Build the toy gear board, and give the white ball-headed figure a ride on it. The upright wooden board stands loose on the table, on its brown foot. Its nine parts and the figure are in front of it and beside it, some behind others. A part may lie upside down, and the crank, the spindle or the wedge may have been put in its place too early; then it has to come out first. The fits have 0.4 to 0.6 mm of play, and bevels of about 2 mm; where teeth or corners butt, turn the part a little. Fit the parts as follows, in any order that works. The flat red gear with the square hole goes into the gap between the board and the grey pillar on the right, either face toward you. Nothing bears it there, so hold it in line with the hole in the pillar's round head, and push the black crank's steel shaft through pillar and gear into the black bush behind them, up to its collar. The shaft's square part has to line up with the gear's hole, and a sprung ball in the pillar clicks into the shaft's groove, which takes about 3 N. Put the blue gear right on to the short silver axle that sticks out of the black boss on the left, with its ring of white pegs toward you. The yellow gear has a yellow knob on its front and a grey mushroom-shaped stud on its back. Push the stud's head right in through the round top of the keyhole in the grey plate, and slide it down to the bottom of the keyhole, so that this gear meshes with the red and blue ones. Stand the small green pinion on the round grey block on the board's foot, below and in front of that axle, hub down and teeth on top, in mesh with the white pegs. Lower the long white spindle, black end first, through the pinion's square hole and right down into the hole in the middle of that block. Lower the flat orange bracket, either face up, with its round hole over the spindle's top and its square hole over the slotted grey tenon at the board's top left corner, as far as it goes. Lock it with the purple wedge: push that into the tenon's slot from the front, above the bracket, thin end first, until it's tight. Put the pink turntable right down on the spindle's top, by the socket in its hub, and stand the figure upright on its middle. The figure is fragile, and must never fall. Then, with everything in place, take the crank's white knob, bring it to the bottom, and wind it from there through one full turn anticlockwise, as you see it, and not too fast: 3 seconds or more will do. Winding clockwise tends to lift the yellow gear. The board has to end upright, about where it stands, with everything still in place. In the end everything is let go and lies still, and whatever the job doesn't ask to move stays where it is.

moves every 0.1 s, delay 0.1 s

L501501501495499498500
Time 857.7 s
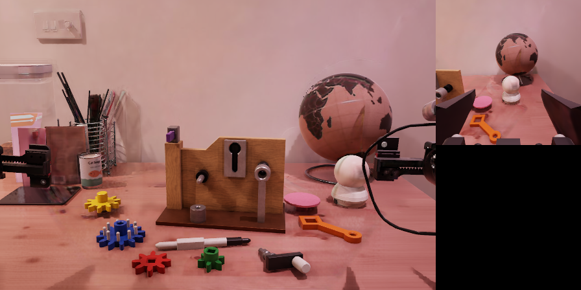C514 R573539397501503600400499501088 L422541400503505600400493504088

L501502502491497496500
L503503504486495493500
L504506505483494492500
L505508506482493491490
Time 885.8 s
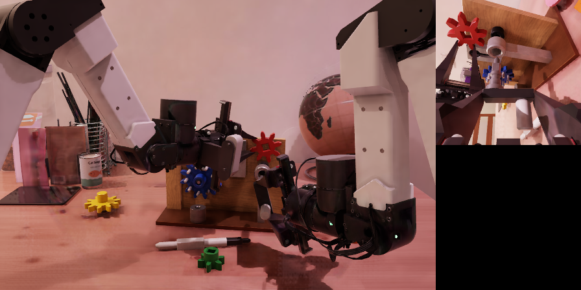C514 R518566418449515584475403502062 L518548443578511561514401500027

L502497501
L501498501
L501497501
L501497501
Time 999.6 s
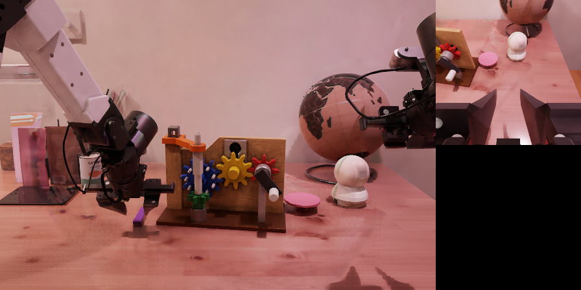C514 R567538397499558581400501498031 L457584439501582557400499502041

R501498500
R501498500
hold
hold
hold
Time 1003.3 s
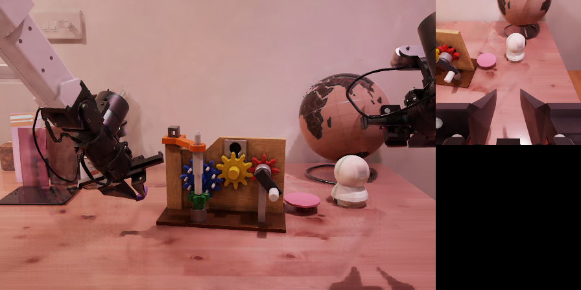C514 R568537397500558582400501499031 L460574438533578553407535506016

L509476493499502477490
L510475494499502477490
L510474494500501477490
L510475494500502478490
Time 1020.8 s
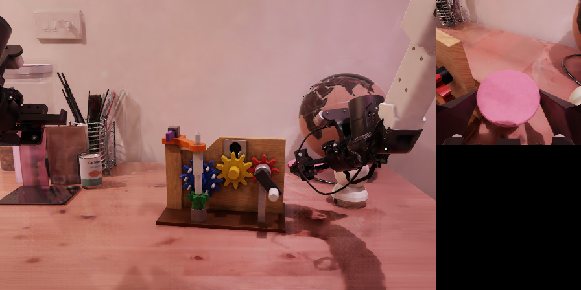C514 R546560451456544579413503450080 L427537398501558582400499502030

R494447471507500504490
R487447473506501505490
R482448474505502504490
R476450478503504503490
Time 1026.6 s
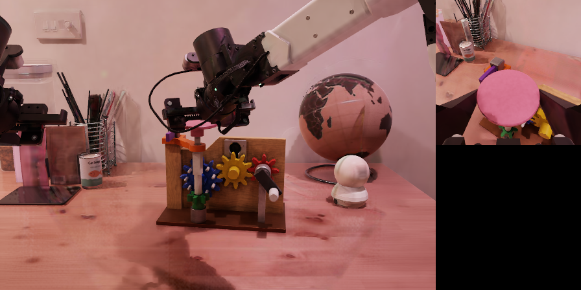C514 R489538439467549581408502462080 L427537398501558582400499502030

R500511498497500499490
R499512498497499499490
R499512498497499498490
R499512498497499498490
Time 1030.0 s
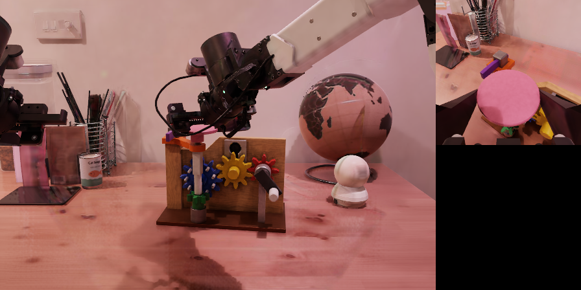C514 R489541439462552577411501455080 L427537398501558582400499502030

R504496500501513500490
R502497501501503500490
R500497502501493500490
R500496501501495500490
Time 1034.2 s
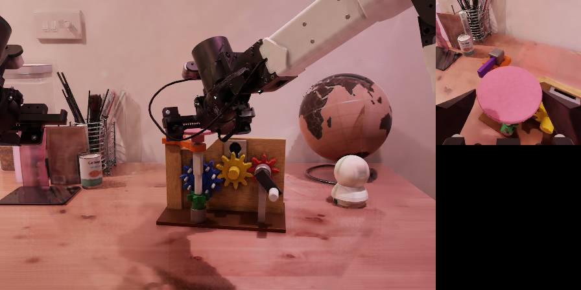C514 R489542438468552579408502462087 L427537398501558582400499502030

R500497501
R500498501
hold
hold
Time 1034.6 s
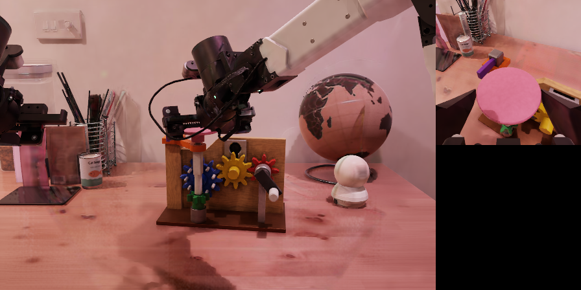C514 R489542439468551580407502462087 L427537398501558582400499502030

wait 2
R504493489
R508487479
R511484472
R513487471
R521496473
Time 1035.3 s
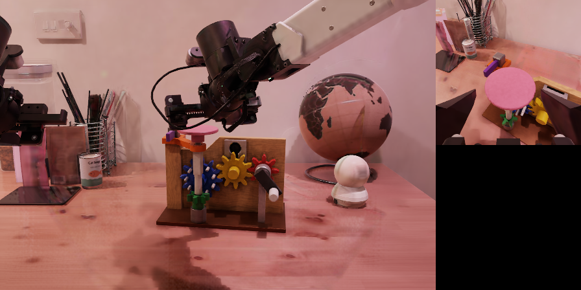C514 R491535431467549581408502462087 L427537398501558582400499502030

R529502475
R526505482
R527508489498503500500
R533512493498506500500
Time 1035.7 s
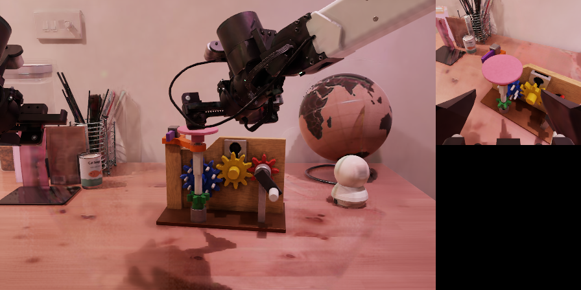C514 R500534422468550580408502462087 L427537398501558582400499502030

R537514494499508500500
R537513499499510500500
R537514504499512500500
R537515505500512500500
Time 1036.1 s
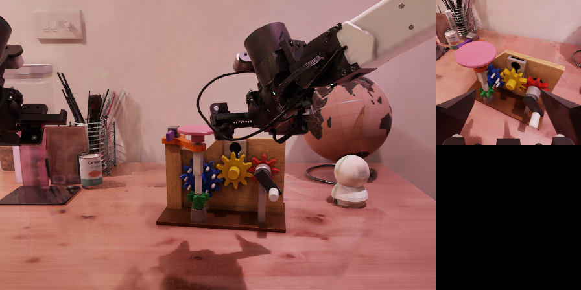C514 R513539420476551583404501472087 L427537398501558582400499502030

R537515507500512500500
R536514511500513501500
R536513512500513501500
R535514514500513501500
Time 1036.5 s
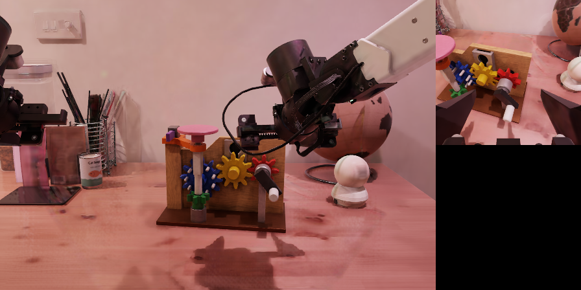C514 R527544423490551585401501487087 L427537398501558582400499502030

R534514516500513500500
R532514517500512500500
R532514519500512500500
R531514520500512501500
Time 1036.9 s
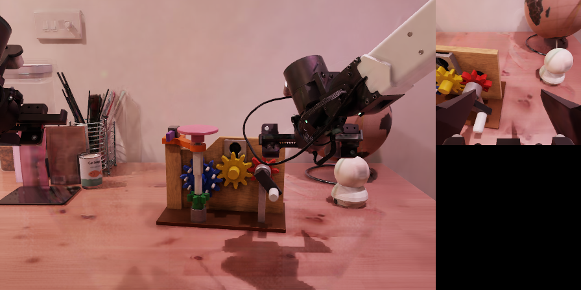C514 R539549430504551586400501504087 L427537398501558582400499502030

R531513521500512501500
R529511523501512501500
R528511524501512500500
R528511524501512500500
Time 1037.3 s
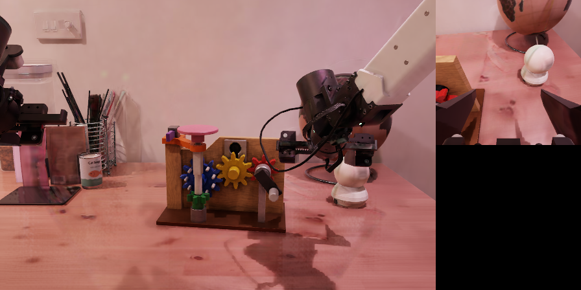C514 R551555438517552584402501519087 L427537398501558582400499502030

R527511525501512500500
R526511526501512501500
R523510524501511501500
R517507516501508500500
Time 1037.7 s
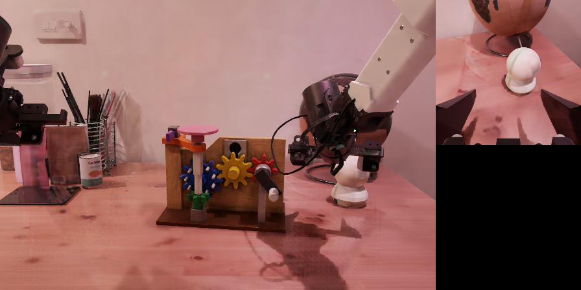C514 R561559448529551581406501533087 L427537398501558582400499502030

R513506513500507500500
R512506513500507500500
R512508511500506500500
R510508508499505500500
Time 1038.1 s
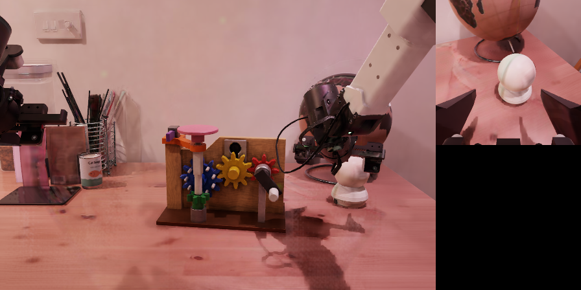C514 R566561453536550579409500542087 L427537398501558582400499502030

R508505507500505500500
R507504506500504500500
R507506504499504499500
R507505504499504500500
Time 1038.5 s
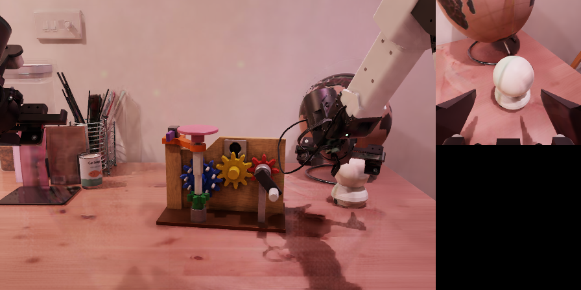C514 R568563457540550577411500546087 L427537398501558582400499502030

R507505504499503500500
R506505503499503500500
R504505501
R502504499
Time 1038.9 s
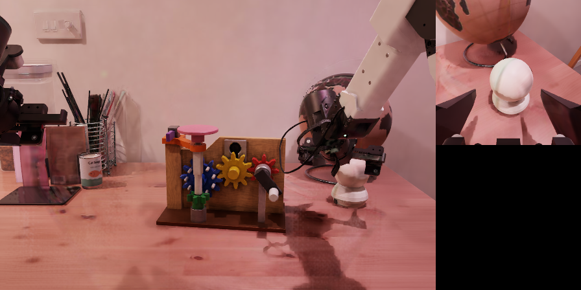C514 R570563458542550576413499549087 L427537398501558582400499502030

R502503498
R502503498
R502503498
R502503498
R501502499
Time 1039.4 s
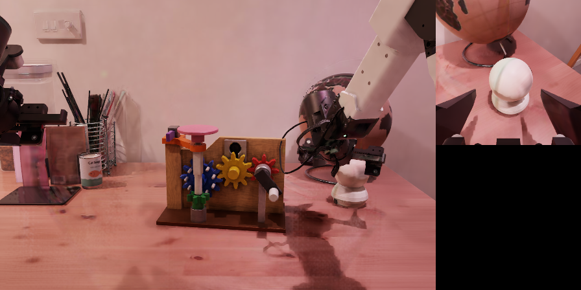C514 R570564458543550575413499549087 L427537398501558582400499502030

R501502499
hold
hold
hold
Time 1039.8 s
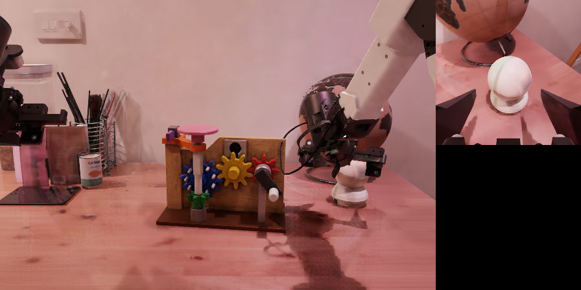C514 R570564458543550575413500550087 L427537398501558582400499502030

hold
R504504507
R509508514
R510510518
R507508518
R503505514
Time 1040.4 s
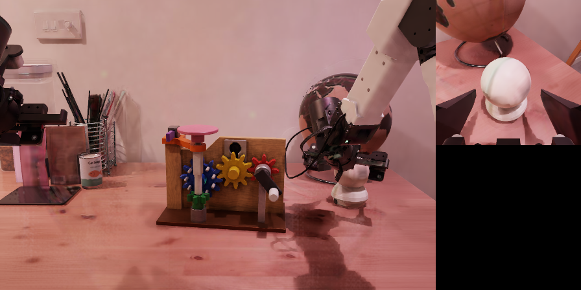C514 R574568462544551574414500551087 L427537398501558582400499502030

R503503512
R502503511
R502503510
R501503508
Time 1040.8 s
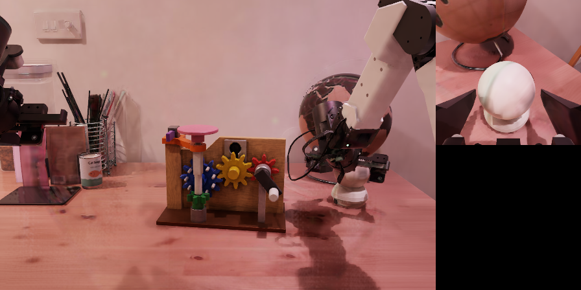C514 R576570466544551574414500551087 L427537398501558582400499502030

R500501506
R500501506
R500502507
R501503508
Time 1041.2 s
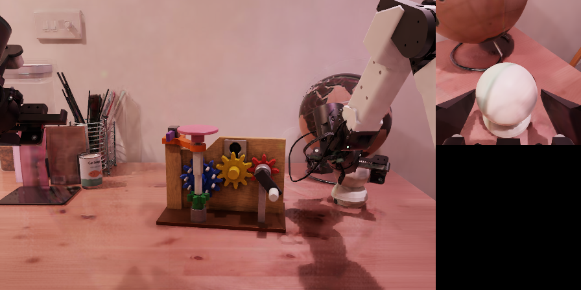C514 R577571468544550574414500551087 L427537398501558582400499502030

R500501506
R499500504
R498499503
R498499502500499500460
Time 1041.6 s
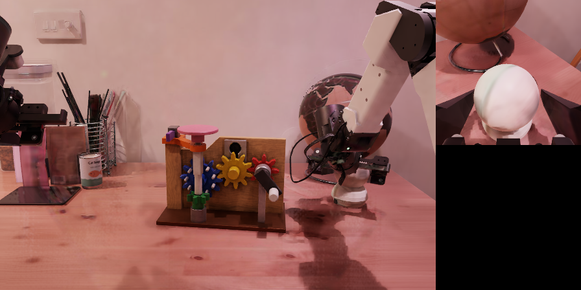C514 R578572469544551574414500551087 L427537398501558582400499502030

R498499502500499500460
R498499501500499500460
R499499501500499500460
R499499501500499500460
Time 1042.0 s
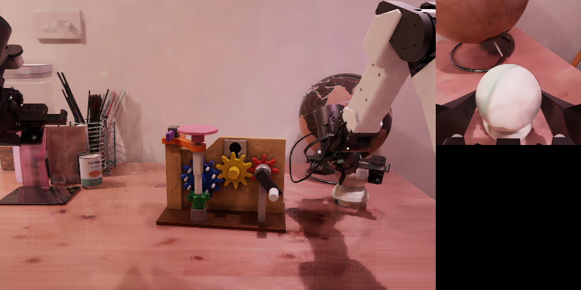C514 R578572469544551574414500551077 L427537398501558582400499502030

hold
hold
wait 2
R498486500500497500490
R496472499500495500490
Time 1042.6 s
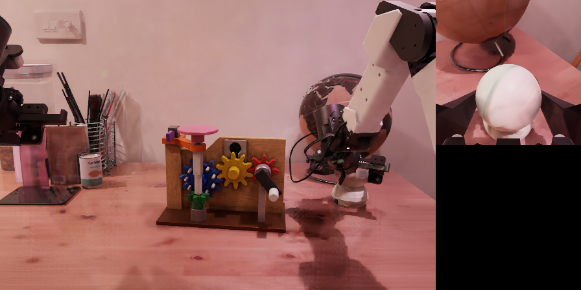C514 R577572469543551575413500549077 L427537398501558582400499502030

R489455496501490499490
R482446494502486499490
R473446491502483499490
R467450489501481499490
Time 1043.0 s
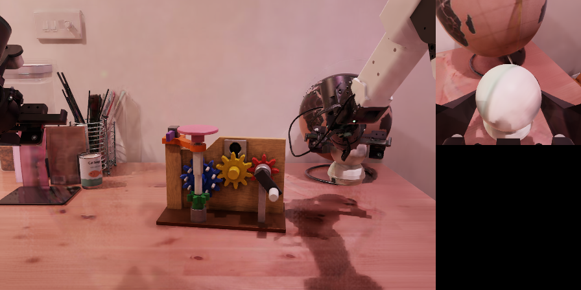C514 R572556468531551580407500537077 L427537398501558582400499502030

R461455486500480499490
R460456486500481499490
R458456486501481499490
R456457485501480500490
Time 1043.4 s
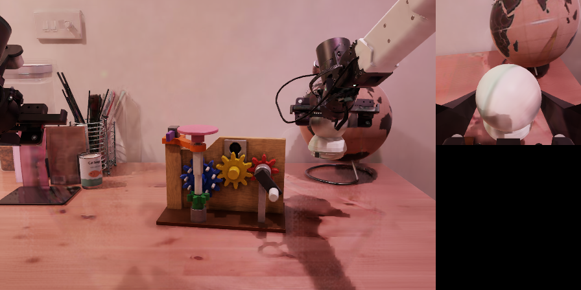C514 R558540463510552585401500512077 L427537398501558582400499502030

R454460484501480500490
R452462483502480500490
R457469485502483500490
R463474487502486500490
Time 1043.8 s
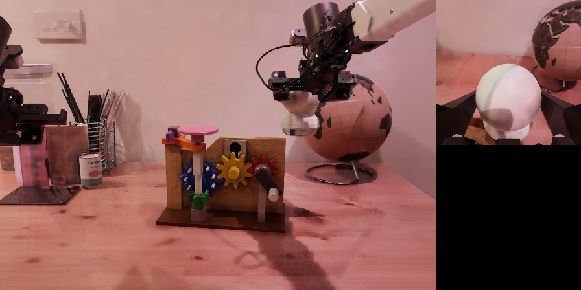C514 R540527457488552585401500486077 L427537398501558582400499502030

R467477488502487500490
R480483493502492500490
R477482493502492501490
R472482491502490500490
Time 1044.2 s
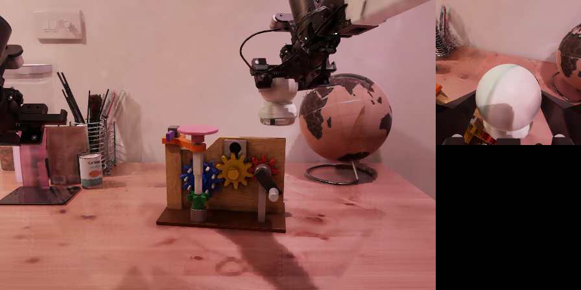C514 R528521453475553581404500471077 L427537398501558582400499502030

R465479488503488501490
R476485492502491501490
R476487493502492501490
R471488491502491500490
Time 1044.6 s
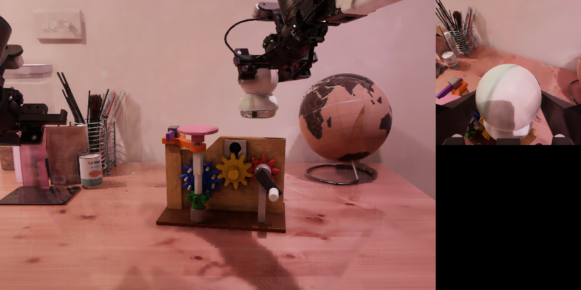C514 R518517449465553577409500459077 L427537398501558582400499502030

R464485488503488501490
R474487491502491502490
R476490493502493501490
R471493491502492501490
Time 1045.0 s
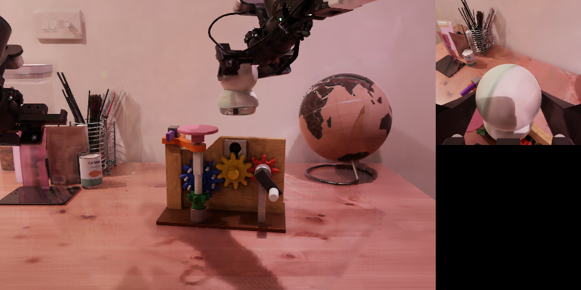C514 R507515445455553572415500448077 L427537398501558582400499502030

R467493489503491501490
R474492491502493502490
R481495495503497502490
R484498497503499502490
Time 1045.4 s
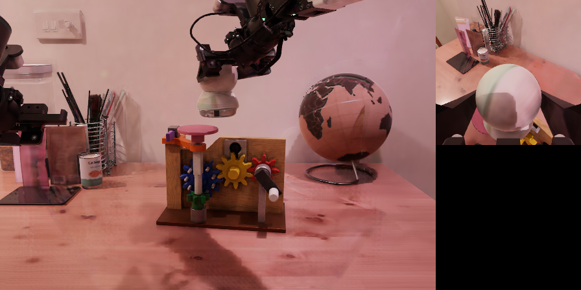C514 R497516441449553568420501440077 L427537398501558582400499502030

R485500498502501502490
R487499498
R490497499502501502490
R493496501503501502490
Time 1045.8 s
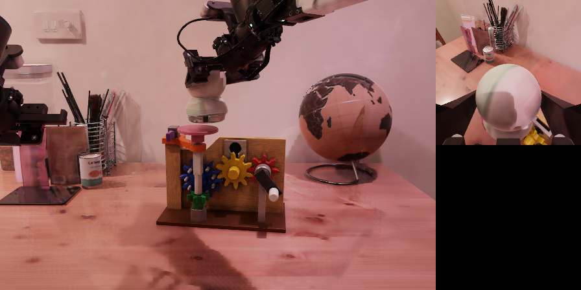C514 R492518440448553567422501438077 L427537398501558582400499502030

R493496501503501502490
R492496500503502502490
R492496500502502502490
R493496500502501503490
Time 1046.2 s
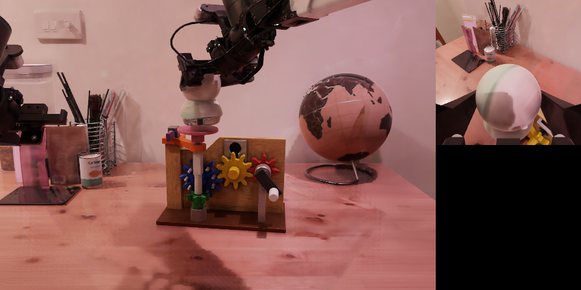C514 R489520439448553567421502438077 L427537398501558582400499502030

R497495502502501503490
R498492503503501503490
R499492503502501502490
R499493502502501502490
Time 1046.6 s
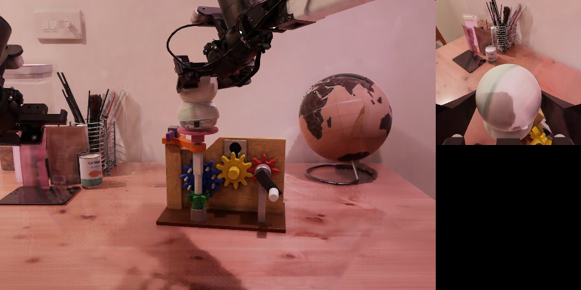C514 R488520439448553567421501438077 L427537398501558582400499502030

R499493502502501502490
R499492502502501502490
R499493502
R500494501
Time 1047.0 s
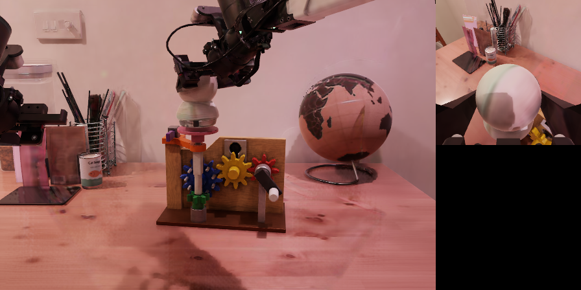C514 R488520439448552567421501438077 L427537398501558582400499502030

R500496501
R500497500
hold
hold
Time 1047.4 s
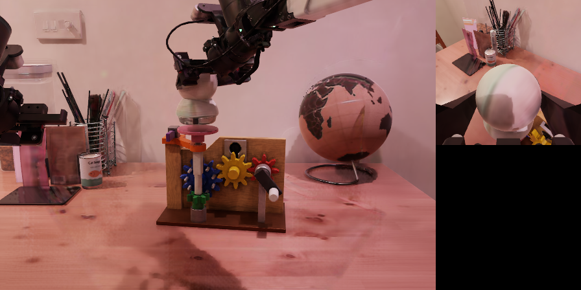C514 R488519439448551568421501439077 L427537398501558582400499502030

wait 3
R500503500
R500507500
R499508500
R500509500
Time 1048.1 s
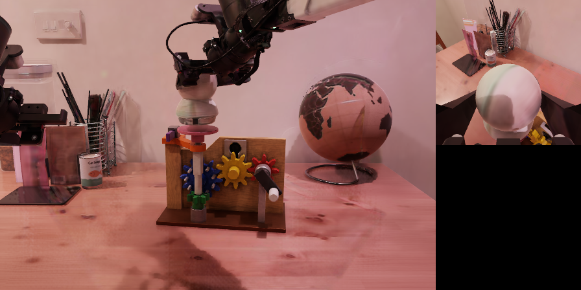C514 R488519439448551568421501439077 L427537398501558582400499502030

R500508500499500499490
R500508500
R500508500
R500507500
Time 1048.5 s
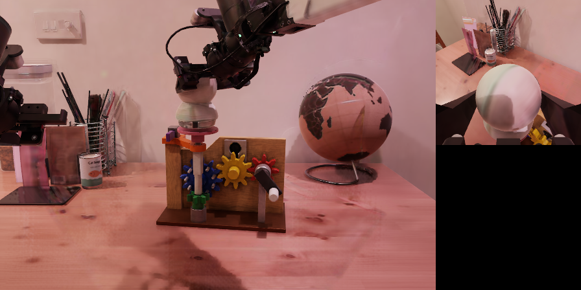C514 R488521439448551568421501439077 L427537398501558582400499502030

R500505500
R500504500
R500504500
R500504500
R500503500
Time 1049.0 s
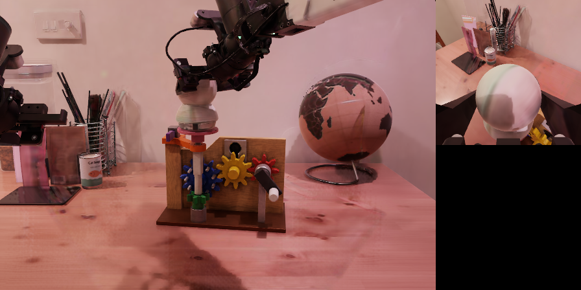C514 R488522439448551568421501439077 L427537398501558582400499502030

R500502500
R501502499
R501502499
R501502499
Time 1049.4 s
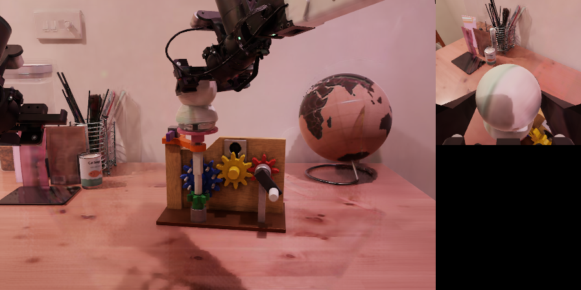C514 R487522439448551568421501439077 L427537398501558582400499502030

R501502499
R501502499
R501502499
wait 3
R500502500499500500514
R500501500499500500511
R500501500499500500510
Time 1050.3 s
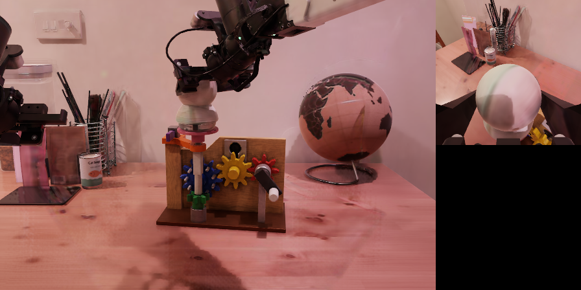C514 R488522439448551568421501439081 L427537398501558582400499502030

hold
hold
hold
R506494491
R513488483
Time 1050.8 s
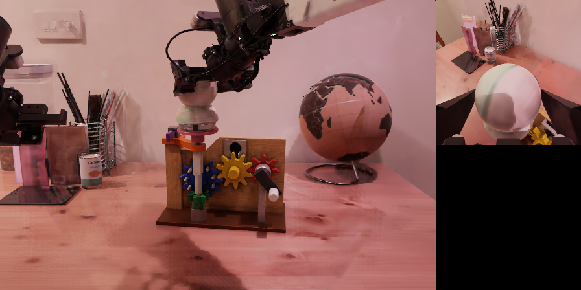C514 R488522439448552568421501439087 L427537398501558582400499502030

R518483477
R518483476
R520492476500504501500
R521499477501509502500
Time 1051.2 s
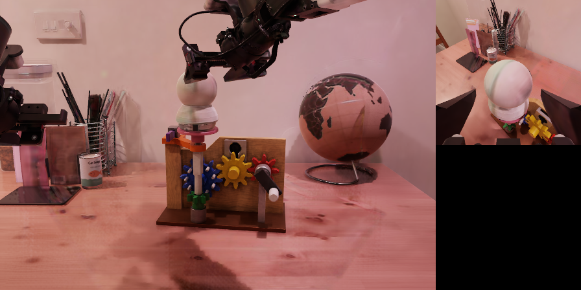C514 R494515430448551568421500439087 L427537398501558582400499502030

R522512482501513504486
R522521486502515506486
R518520491502513506492
R516520493503512506489
